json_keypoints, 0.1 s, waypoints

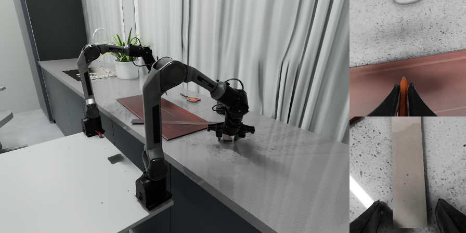R 341 -296 13, 36 41 -84, 74 -67 0, 55. L 377 201 97, 48 -12 -87, -25 -97 0, 7. Camera -288 -780 430, 55 73 -39, 80 -60 0
{"right": {"points": [297.4, -344.6, 113.1, 313.3, -270.8, 12.7, 368.8, -320.7, 12.5]}, "left": {"points": [319.5, 216.0, 200.9, 373.8, 188.3, 96.7, 380.5, 214.3, 96.7]}}

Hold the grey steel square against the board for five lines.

{"right": {"points": [298.3, -341.6, 111.6, 314.6, -269.5, 10.1, 370.0, -318.8, 11.1]}, "left": {"points": [319.5, 216.0, 200.4, 375.4, 191.4, 96.6, 380.3, 210.8, 96.6]}}
